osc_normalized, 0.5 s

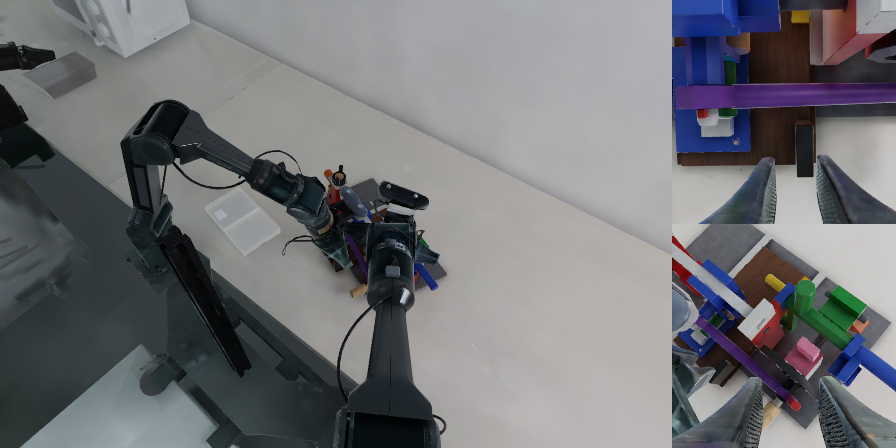R 249 -131 225, 50 28 -82, 37 -93 -10, 31. L 240 -6 84, 27 -8 -96, -32 -95 -1, 23. Camera -153 -356 907, 44 39 -81, 67 -75 0

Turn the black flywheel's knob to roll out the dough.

[-0.143, 0.077, -0.364, 0.079, 0.362, -0.430, 0.35, 0.013, 0.248, 0.175, -0.344, -0.063, 0.396, 0.51]
